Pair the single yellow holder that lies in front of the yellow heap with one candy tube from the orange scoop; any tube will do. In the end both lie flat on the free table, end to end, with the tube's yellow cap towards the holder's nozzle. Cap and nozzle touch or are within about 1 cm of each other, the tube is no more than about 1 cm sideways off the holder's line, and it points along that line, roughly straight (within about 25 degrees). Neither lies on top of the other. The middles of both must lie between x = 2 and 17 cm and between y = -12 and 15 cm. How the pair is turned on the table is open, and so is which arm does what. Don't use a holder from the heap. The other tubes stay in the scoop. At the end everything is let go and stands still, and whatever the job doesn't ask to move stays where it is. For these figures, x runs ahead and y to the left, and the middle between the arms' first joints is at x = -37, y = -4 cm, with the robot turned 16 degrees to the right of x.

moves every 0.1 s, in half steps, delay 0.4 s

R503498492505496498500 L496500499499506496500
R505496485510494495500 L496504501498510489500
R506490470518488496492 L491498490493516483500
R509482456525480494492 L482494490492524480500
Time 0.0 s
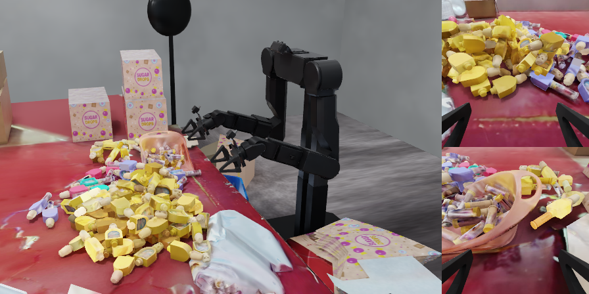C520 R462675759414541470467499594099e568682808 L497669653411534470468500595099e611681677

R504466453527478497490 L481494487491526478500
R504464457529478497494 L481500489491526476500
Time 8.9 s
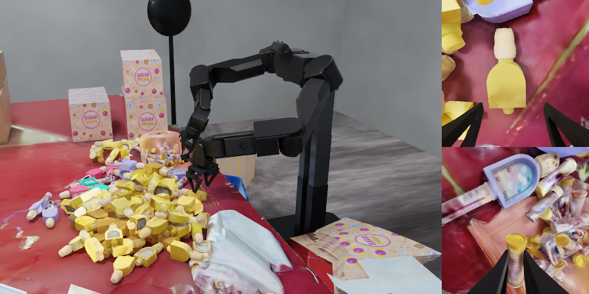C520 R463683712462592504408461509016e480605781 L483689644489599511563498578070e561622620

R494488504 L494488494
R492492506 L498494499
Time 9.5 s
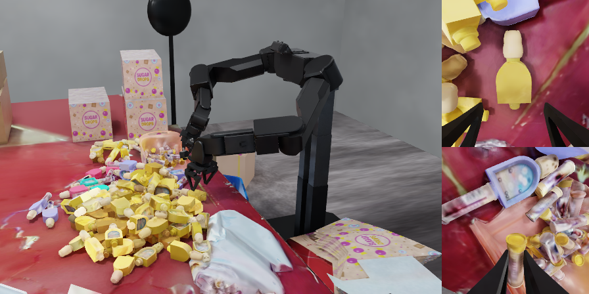C520 R464682712461592504408461508016e480605781 L482686643487599510563500578070e561621619

hold
hold
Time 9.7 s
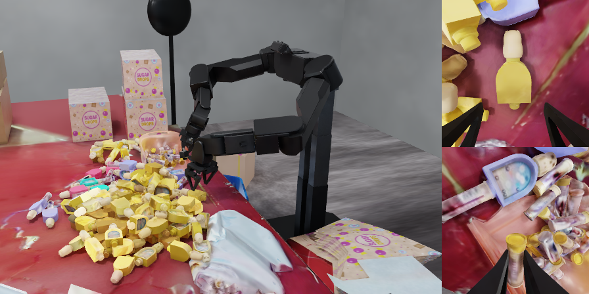C520 R463682713461592504408461508016e480604782 L482686643487599510563500578070e561621619

hold
L494516513500498500500
L488534523500496500500
L493552521499496497500
L498560525
L510562514502500494500
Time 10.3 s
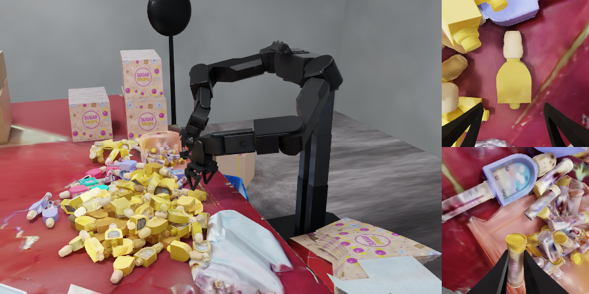C520 R463682713461592504408461509016e480604782 L482686643486599510562500578070e561621619

L514554509500498494500
L508534507
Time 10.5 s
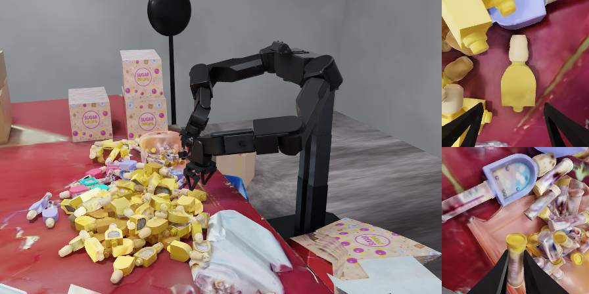C520 R463682713461592504408461509016e480604782 L480687643484598509561503580070e561621620

L505524517
L505520517
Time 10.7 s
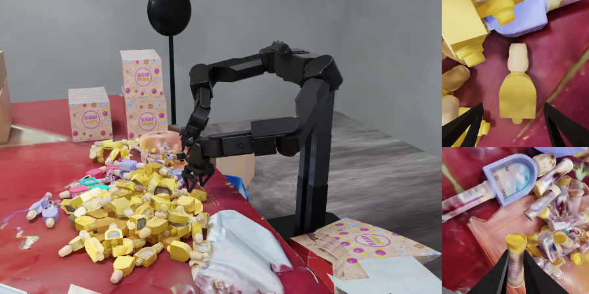C520 R463682713461592504408461509016e480604782 L479690644483598510560502580070e559623621

L505520515
L505520515
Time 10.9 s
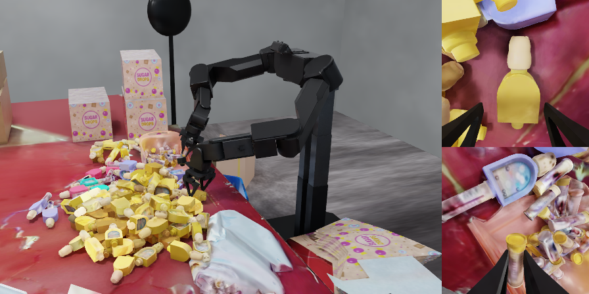C520 R463682713461592504408461509016e480604782 L479693643484598509559502581070e560624622

L507518511
L504510506501502498467
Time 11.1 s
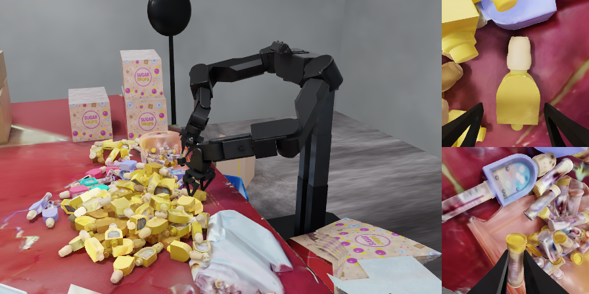C520 R463682713461592504408461509016e480604782 L479693643484598509559502581070e559624622

L500504500501500498467
L498500499500500500481
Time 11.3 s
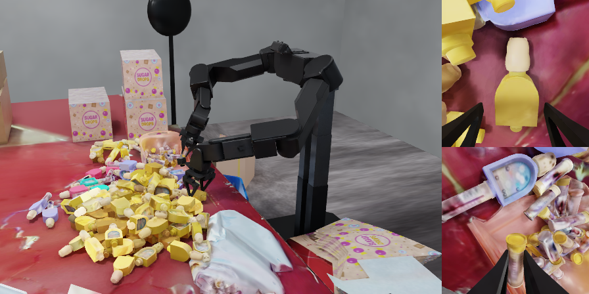C520 R463682713461592504408461509016e480604782 L479694644484598509559502580070e559624622

L497500501500500500491
L499500502500500500491
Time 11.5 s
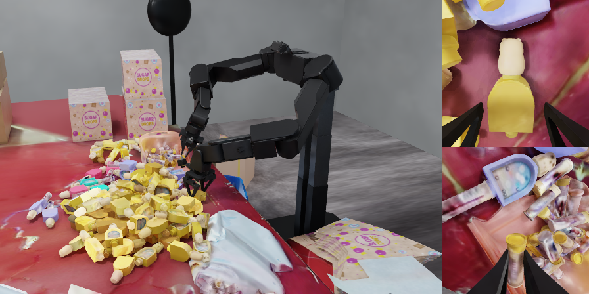C520 R463682713461592504408461509016e480604782 L480696645485598510560501580064e559625623

L499500502500500500491
L501494503
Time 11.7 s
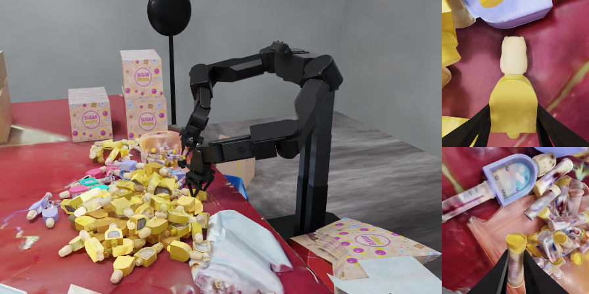C520 R463682713461592504408461509016e480604782 L480696645485598510560501580048e559625623

L502488505
L510476508502498501490
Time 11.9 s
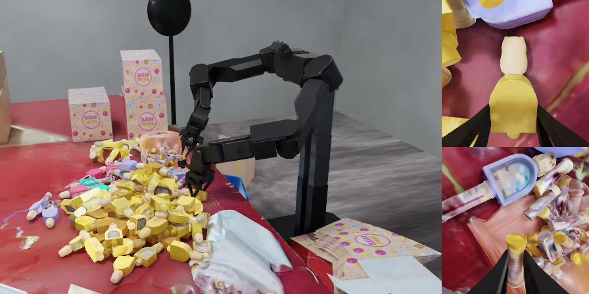C520 R463682713461592504408461509016e480604782 L480696645485598510560501580048e559625623

L517468512502494501490
L527462514501482503490
L535460510501470503490
L538458513501470503490
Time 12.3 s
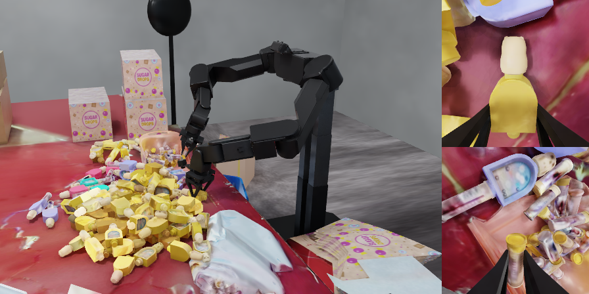C520 R463682713461592504408461509016e480604782 L480695645486599509559501581048e559625623

L533456520502470505490
L521466514502484505490
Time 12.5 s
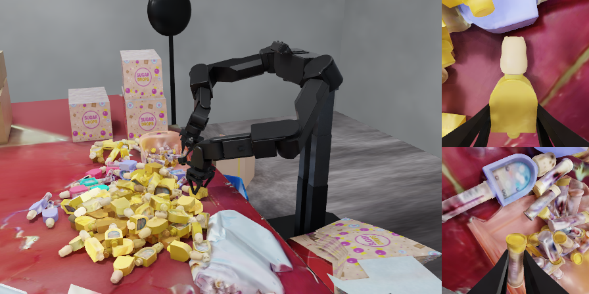C520 R463682713461592504408461509016e480604782 L481693648486599508555501583048e560625622

L511480504e511484487
L505490493e503482491
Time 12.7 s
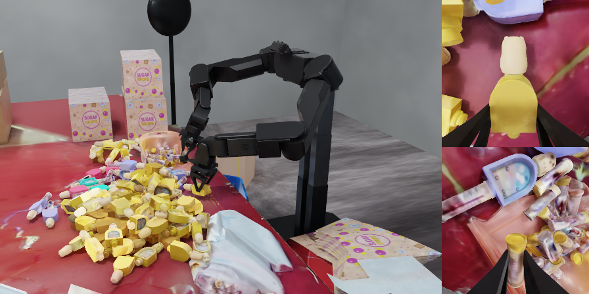C520 R463682713461592504408461509016e480604782 L485690648486599506544501590048e564626620

L506492483
L498482482
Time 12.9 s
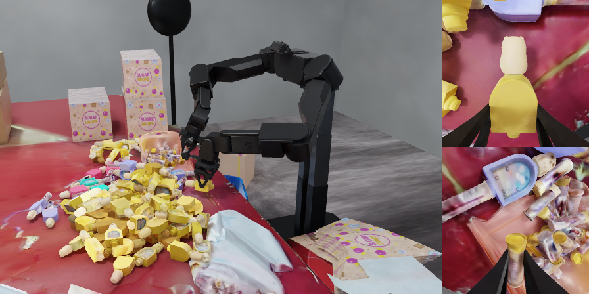C520 R463682713461592504408461509016e480604782 L487687650484599505535501594048e567627619

L498480482
L500486489
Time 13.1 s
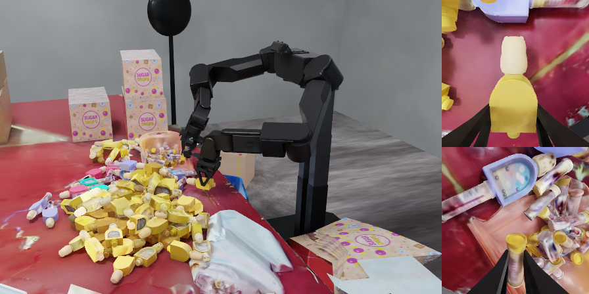C520 R463682713461592504408461509016e480604782 L488687653485599507535499594048e568627619

L499492497
L497496501
